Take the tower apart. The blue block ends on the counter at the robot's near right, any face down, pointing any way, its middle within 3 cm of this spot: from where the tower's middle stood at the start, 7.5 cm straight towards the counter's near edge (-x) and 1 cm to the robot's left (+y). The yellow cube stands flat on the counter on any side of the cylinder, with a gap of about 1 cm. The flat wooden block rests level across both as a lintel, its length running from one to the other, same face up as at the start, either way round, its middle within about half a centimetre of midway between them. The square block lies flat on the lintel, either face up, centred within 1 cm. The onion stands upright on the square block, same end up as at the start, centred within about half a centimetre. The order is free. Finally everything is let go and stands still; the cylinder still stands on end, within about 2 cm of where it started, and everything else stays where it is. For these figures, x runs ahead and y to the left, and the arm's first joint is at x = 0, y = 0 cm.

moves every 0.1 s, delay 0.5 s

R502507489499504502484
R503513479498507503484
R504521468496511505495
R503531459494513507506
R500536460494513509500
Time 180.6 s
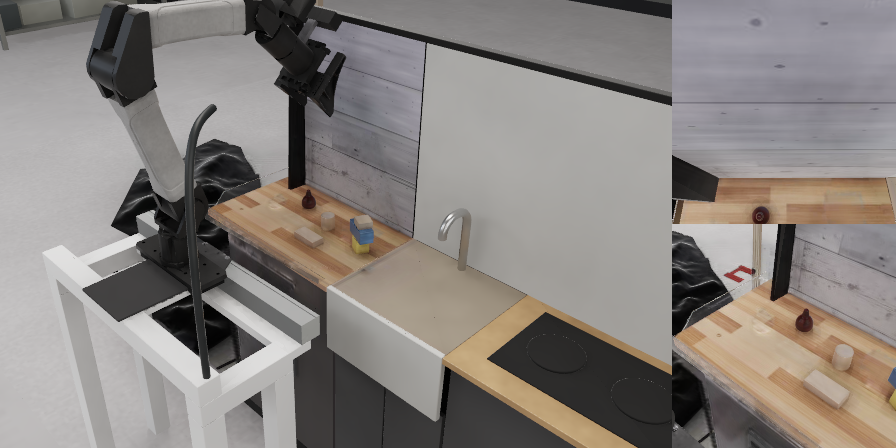C530 R490614566552570550570499428074

R499539459493514511500
R498539459494514511500
R497539456494515511500
R496541455494515512500
R497541457494514512500
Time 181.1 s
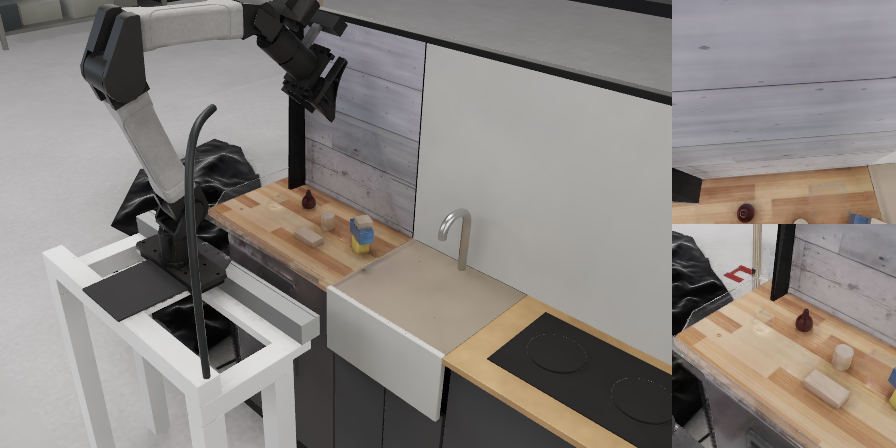C530 R494617557556571543562499421058

R497541458495514512500
R499545463495512512500
R501547470496510512500
R503543480497507510500
R504542490497503508500
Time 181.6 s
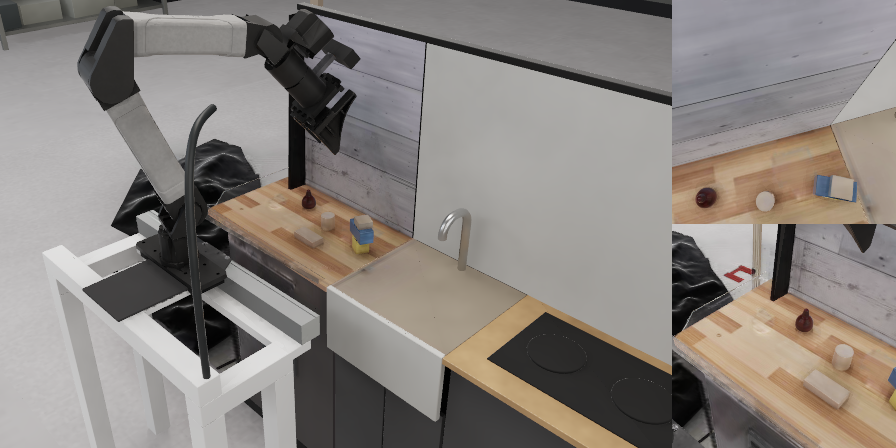C530 R497626541557577529545500411058

R504538496498501507500
R504535499498500506500
R503533498499500506500
R501531498499500505500
R499529498499500506500
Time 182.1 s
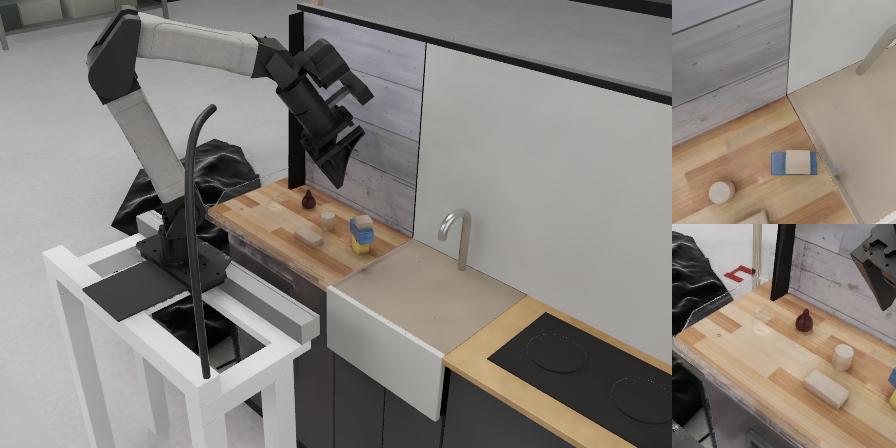C530 R500637530554582517531499405058

R497528498498499506500
R496528498498499506500
R495528497498499506500
R494529497498499507500
R493526497498499507500
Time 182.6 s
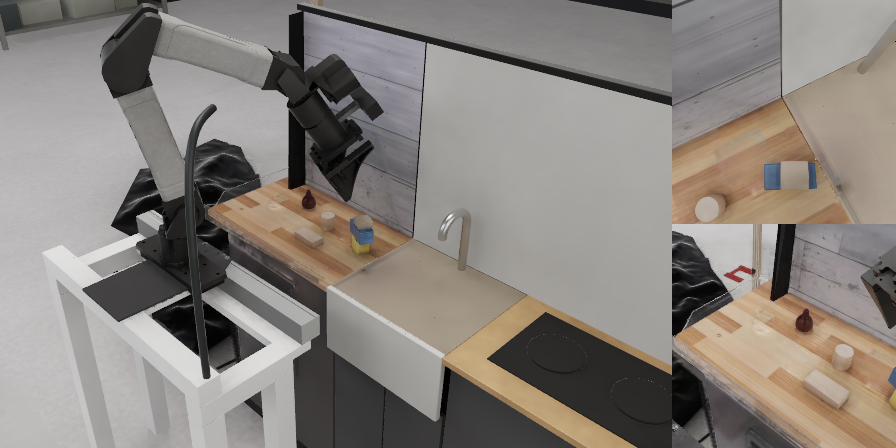C530 R504642531554582517530499405058

R492524496498499507500
R490522496498499507500
R490522495498499507500
R489522495498499507500
R489522496498499507500
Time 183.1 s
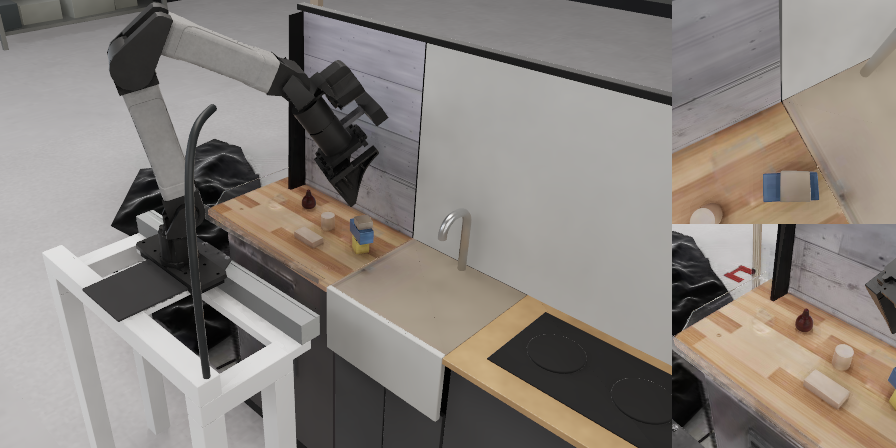C530 R506645532554582517530499405058

R489519497498499507500
R493511499499499504500
R497504499
R498501500
hold
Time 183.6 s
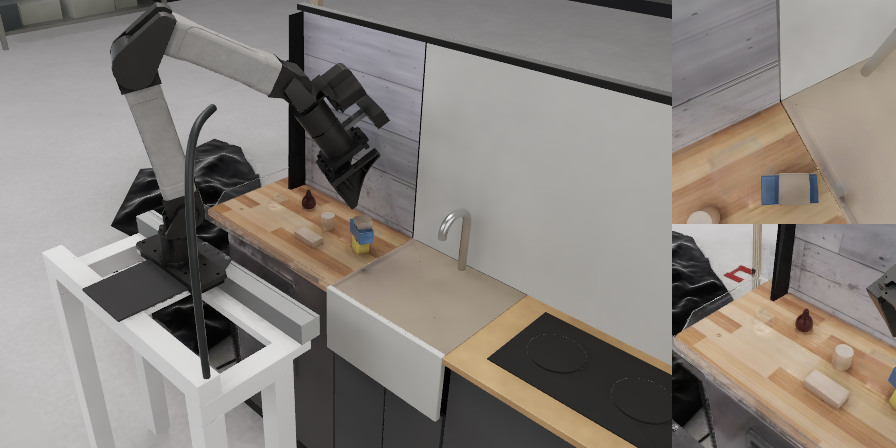C530 R505647531553584516530499405058

hold
hold
R507505500500499499516
R515511501501498498516
R518516501501498498508
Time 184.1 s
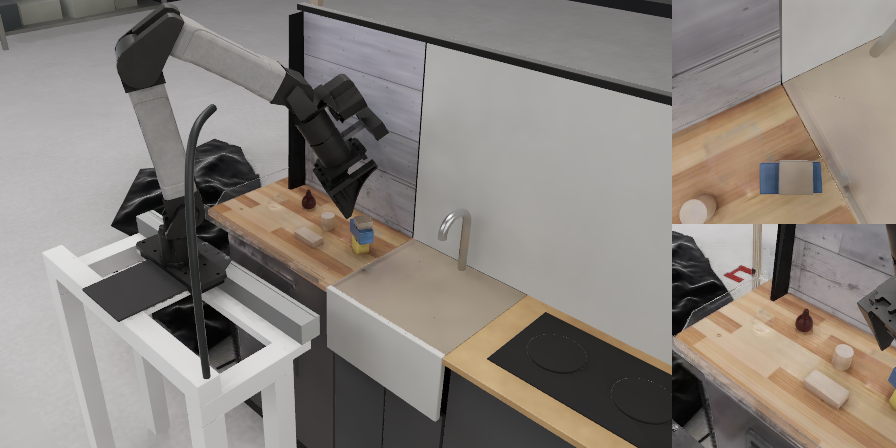C530 R504650531549585516531499405058

R519518501501498499500
R517515503
R517511503501498497500
R515506503501499497500
R513505503500499497500
R511506503
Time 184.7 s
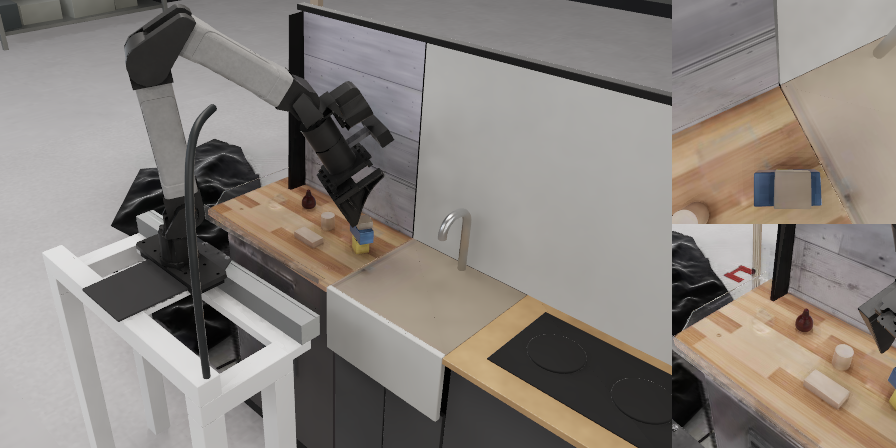C530 R507655530548586516532500405074

R510506503
R509503503
R508504503
R507505502
R506505502
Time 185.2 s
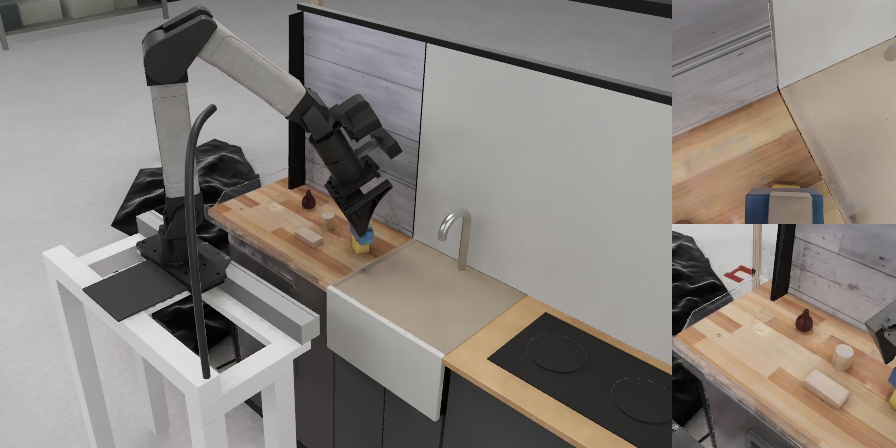C530 R510660531548586517534500406074

R504505502500500500500
R503503501
R503502501
R504500502
R504500502
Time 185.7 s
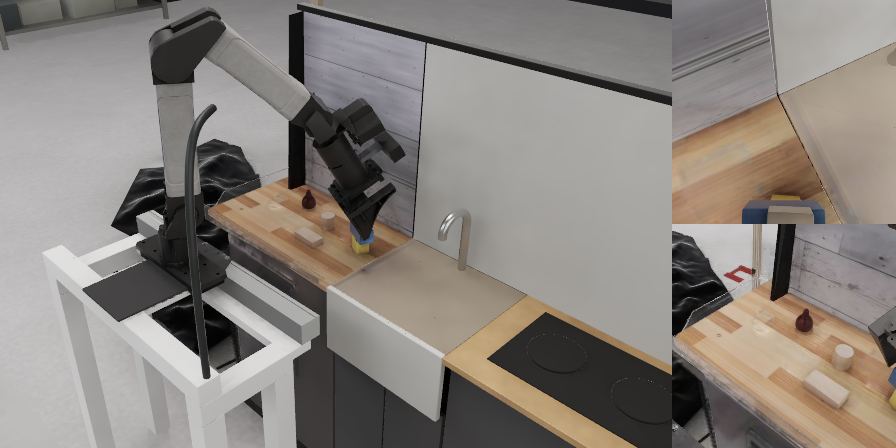C530 R512661531548586517534500406074

R504500502
R504499502
R504498501
R503498501
R503498501
R502498501
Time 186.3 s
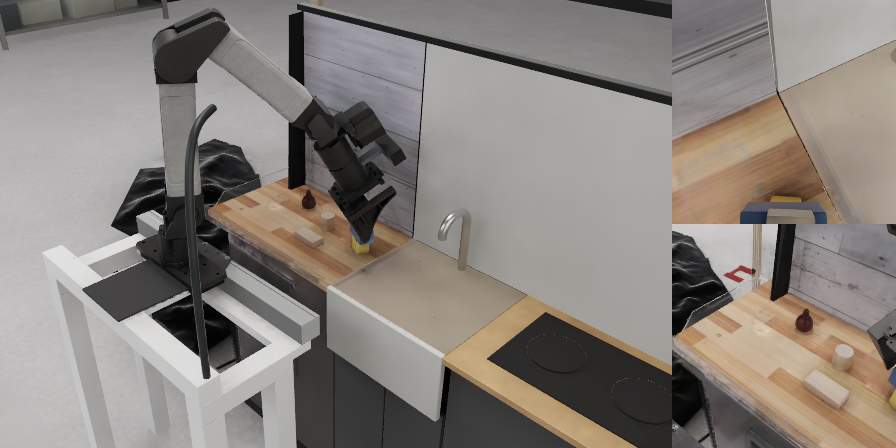C530 R511663531547586517534500406074

R502498501
R502498501
R502498500
R502498500
R501498500
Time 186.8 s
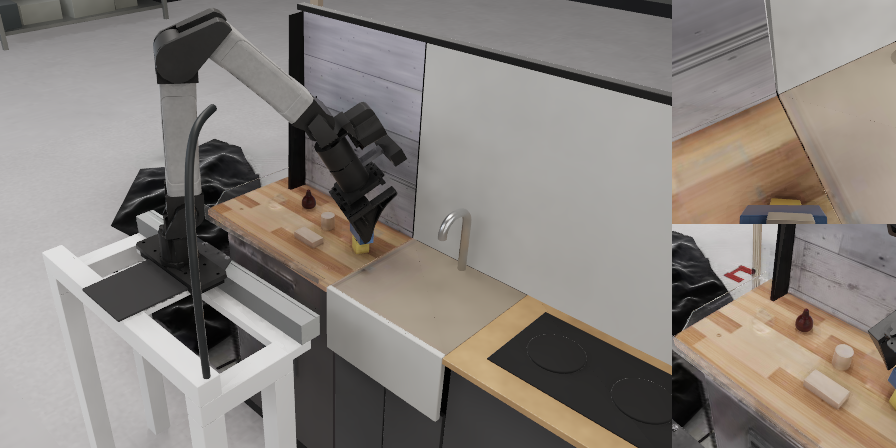C530 R512663531548586517534500406074

R501498501
R501498500
R501498500
R501498500
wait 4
R500500500500500500460
R500500500500500500460
R500500500500500500460
R500500500500500500460
R500500500500500500460
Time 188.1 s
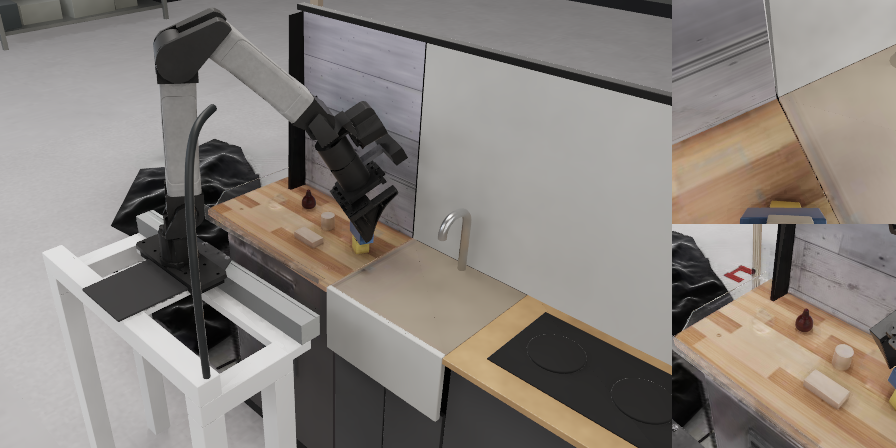C530 R512662531548586517534500406074

R500500500500500500460
R494492497500501500490
R488483495500502500490
R483482491500506500490
R479482488500509500490
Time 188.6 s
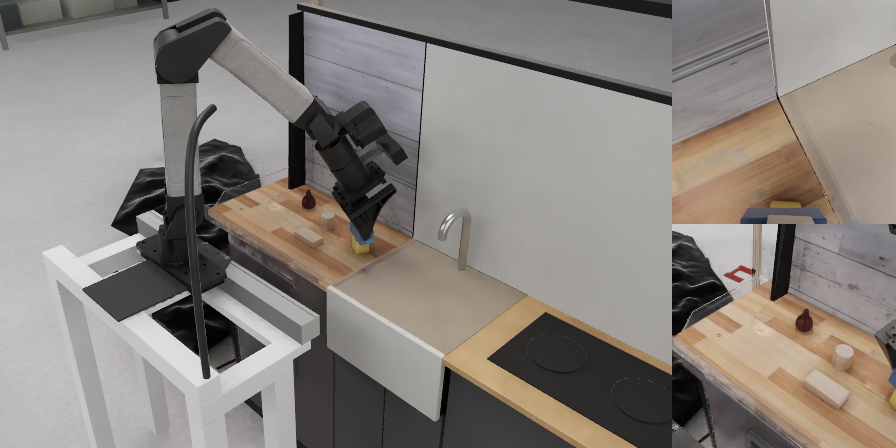C530 R512662531548586517534500406055

R472493482500517501490
R464507475499523504490
R461520472498525506490
R465524473497525506490
R475518479497519504490
R484516484498514502490
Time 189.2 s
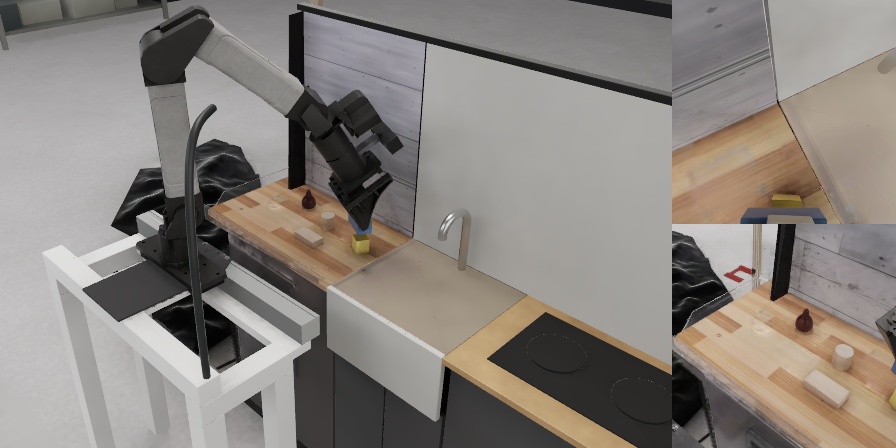C530 R511655531553583518530501405055

R491514488498509500490
R493516490499507499490
R494516491499506498490
R496515492499506498490
R496515492498505499490
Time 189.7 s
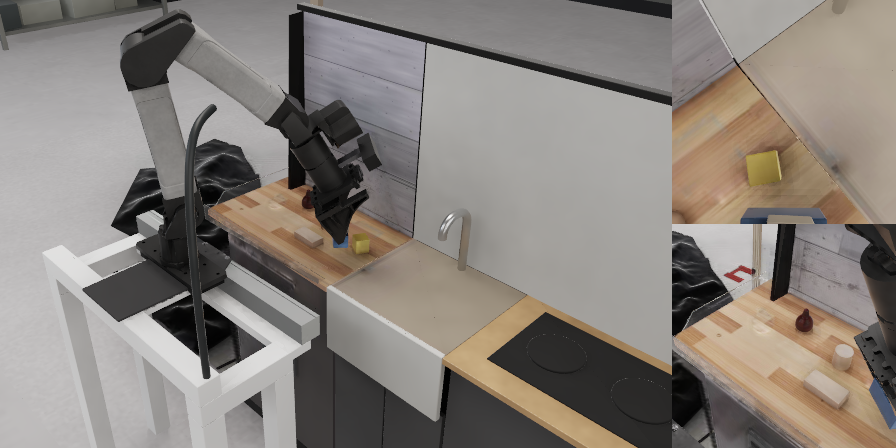C530 R501661525550586505509501400055

R497515492498505499490
R496517492498505500490
R494516492498505501490
R493514493498504501490
R494511493498504501490
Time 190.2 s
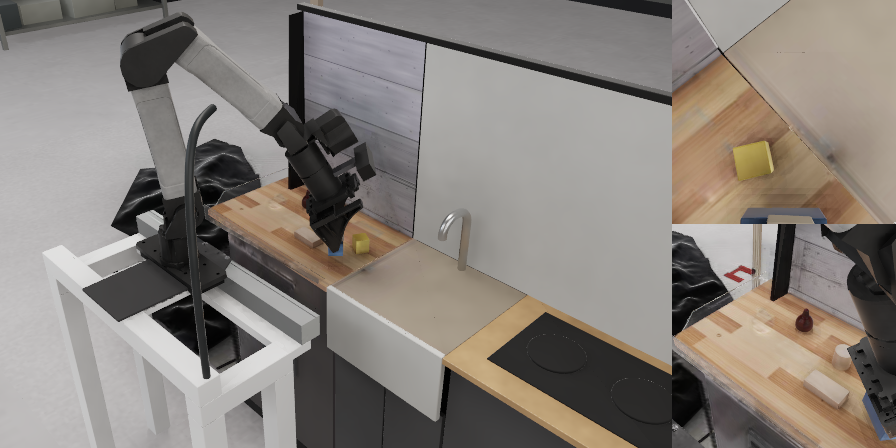C530 R500664524551586504506501400055

R494510493498504501490
R493510493498504501490
R493509493498504501490
R493508494498503501490
R496505496
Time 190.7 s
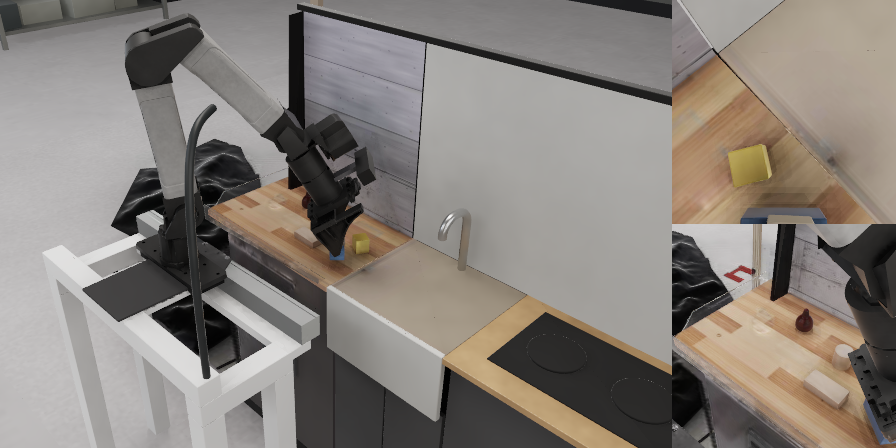C530 R501667524552585503505501400055

R500502498
hold
hold
hold
hold
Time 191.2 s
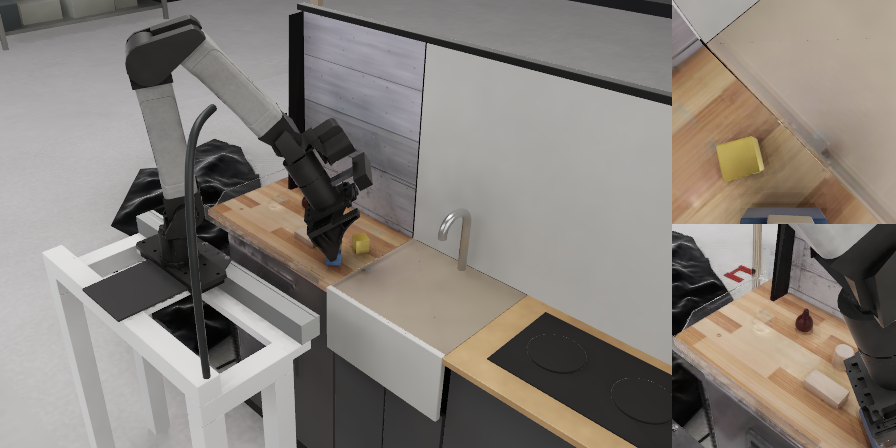C530 R499669522551586500502499400055

hold
R499500500500500501520
R499500500501500501520
R499500500501500501519
R499499500
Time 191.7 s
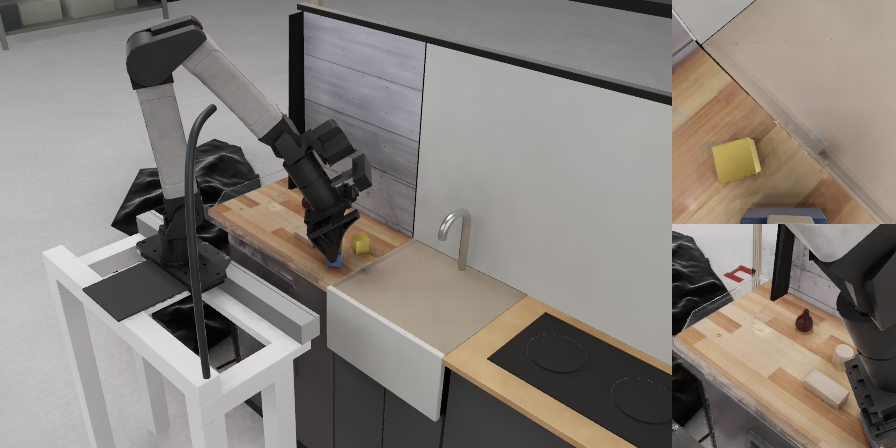C530 R500669522552585500501499400055

R493489502500498501500
R487478503500497501500
R487458506500492502500
R490441508501487502500
R498440513501482503479
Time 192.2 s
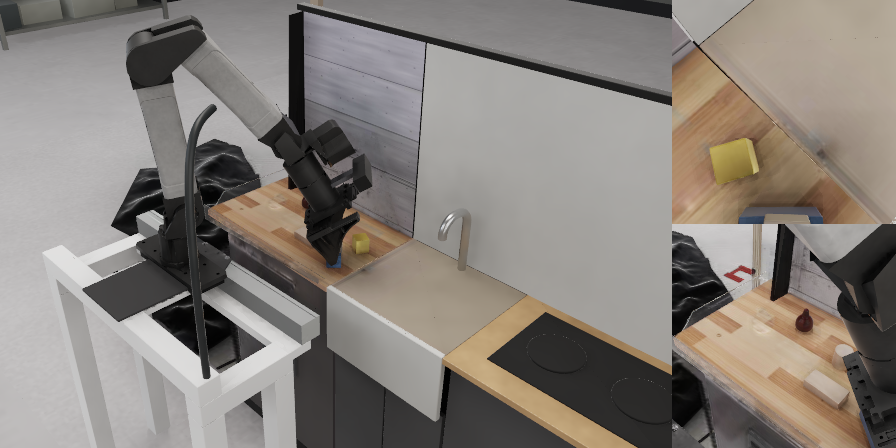C530 R500669522552585499500499400075

R500447515500479505479
R495469513499482507491
R491485510499485508509
R492499509499487509500
R497504510499488508500
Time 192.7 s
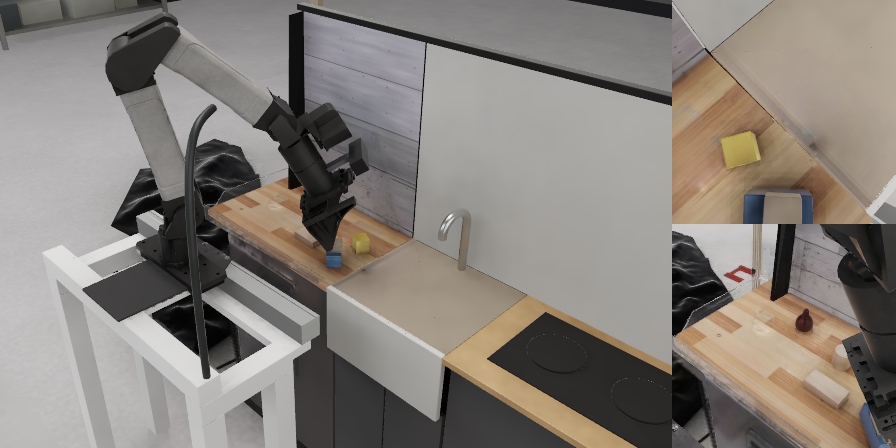C530 R500655522553585502505499400062

R504507511500489505500
R508508512501491502500
R511507512501492500500
R514505512502493498500
R515502512502493497500
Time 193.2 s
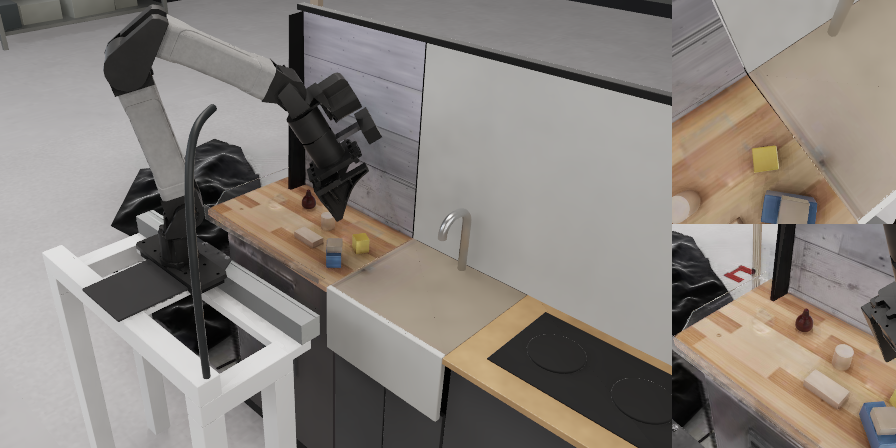C530 R501650524548588507518499402053

R515501512502493496500
R514500512502493496500
R513500512502494496500
R512501511502494497500
R511501511502494497500
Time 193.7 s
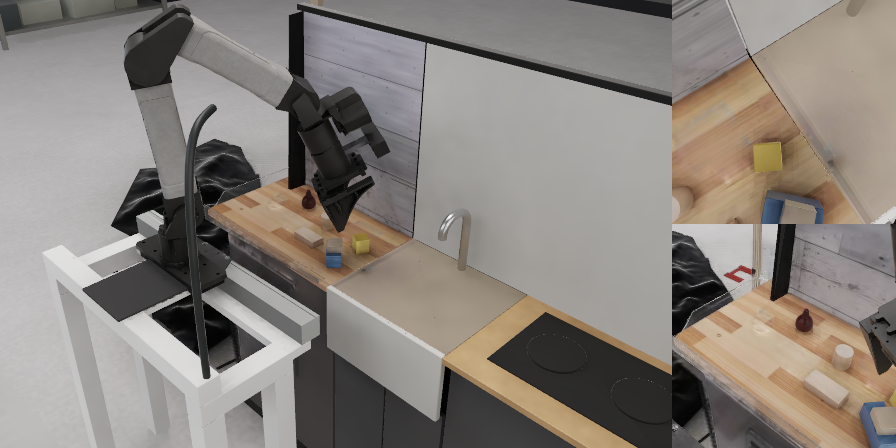C530 R502655525542590508521498402053

R509499510502494497500
R508497510502494497500
R506496509502494498500
R505496509502494498500
R504496509502495498500
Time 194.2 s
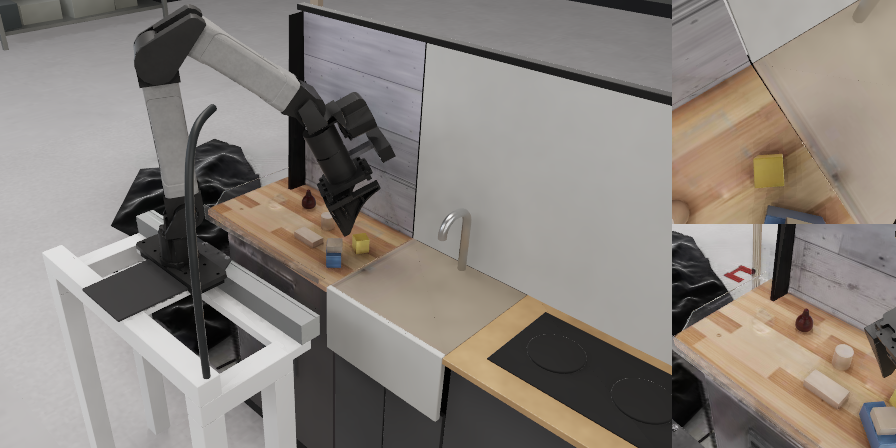C530 R504658526543590508522498402053

R504496509502495498500
R504496508502495498500
R504496505502497499500
R504497503
R503497502
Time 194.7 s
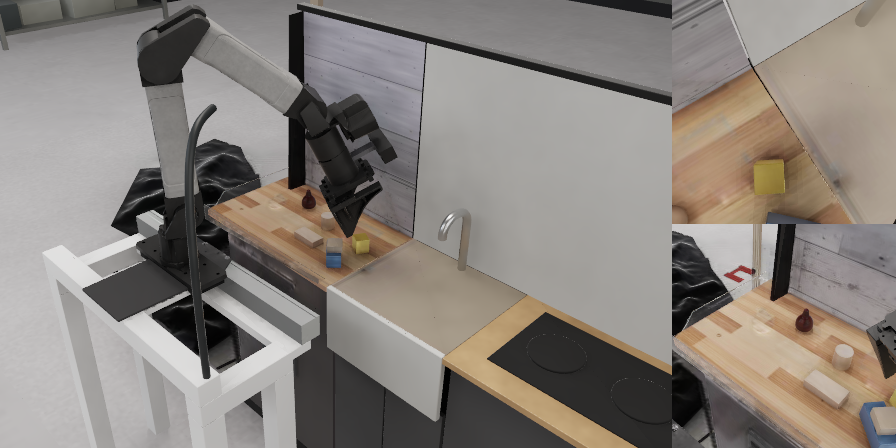C530 R505658526544589509523498403053

R503497501
R502498500
R502498500
hold
hold
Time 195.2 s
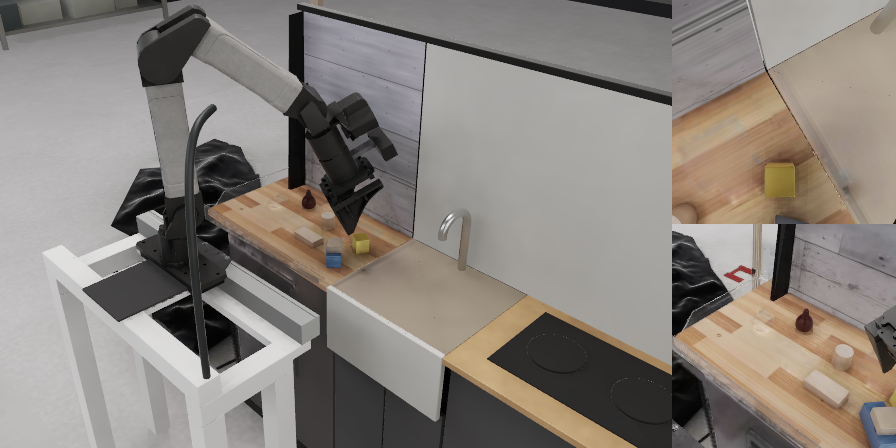C530 R506658528544589512527500404053

hold
R498501499
R498501499
R498501499
R499501499
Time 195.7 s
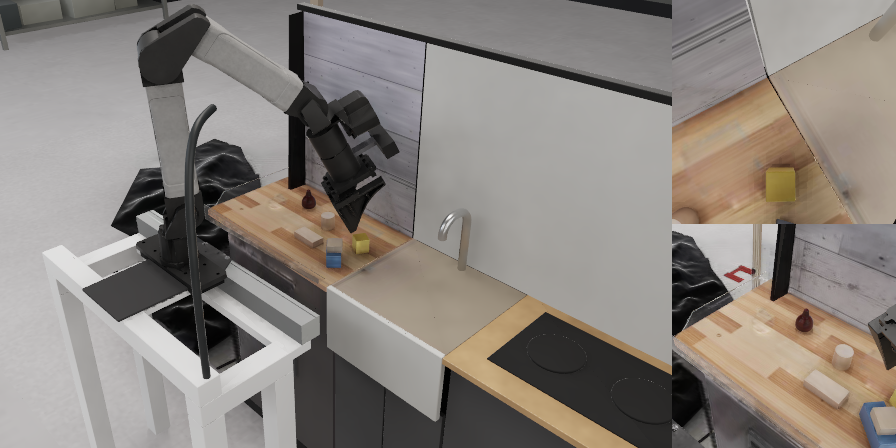C530 R507657529545588513527500404053

R499501499
R498501499
R503506501500499499500
R508511503500498498500
R510516504500497498500
R509519504500497499500
R507518504500497499500
R505517503
R502513502
R501512502
R499513501
R497515501
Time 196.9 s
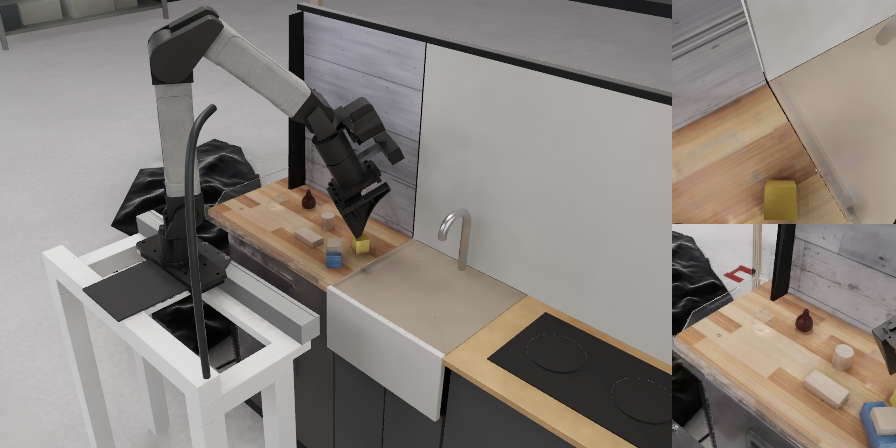C530 R510662530545588513528500404053

R496516501499498502500
R495516500499498502500
R494514500499498503500
R493511500
R494509500
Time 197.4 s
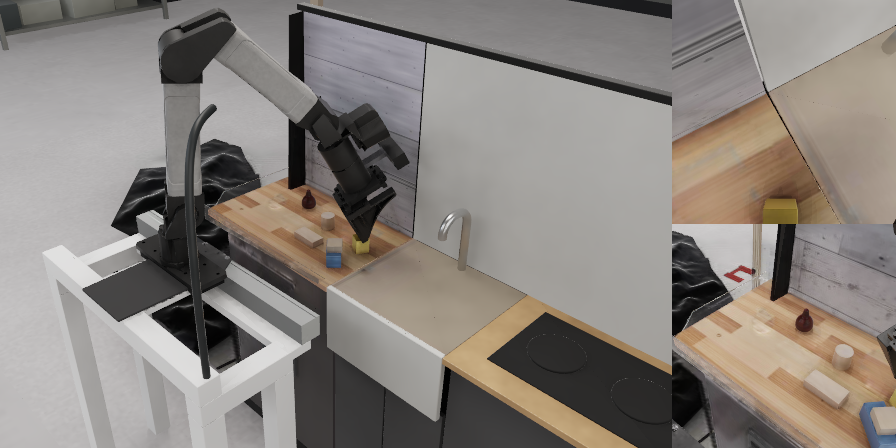C530 R513664530547587514528500404053

R494508500
R494507500
R494507500
R494507500
R494507500
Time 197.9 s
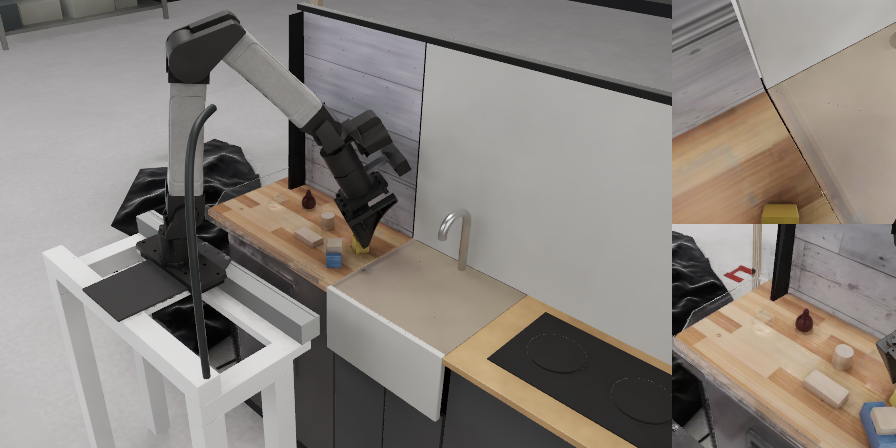C530 R513667530545588513528500404053

R493507500
R494506500
R497503500
hold
hold
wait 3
